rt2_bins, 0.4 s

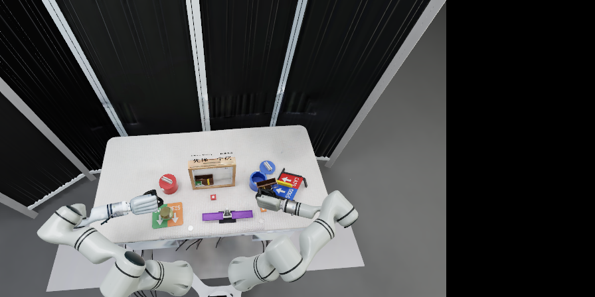R 374 -258 112, 81 -10 -58, -5 97 -23, 7, tips -13 100 102, -31 110 130, -29 87 77, -41 86 60, -60 81 54. L 346 248 163, 51 -11 -85, -20 -98 0, 19, tips 16 95 109, 41 112 136, 36 84 80, 49 85 63, 64 81 53. Camera -121 -46 1233, 55 -2 -83, -6 -100 -1

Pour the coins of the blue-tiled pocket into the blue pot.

0 151 92 134 94 125 134 255 128 128 128 128 128 128 128 128 128 128 128 128 128 128 128 128 128 128 128 128 128 211 128 128 128 128 128 128 128 128 128 128 128 128 128 128 128
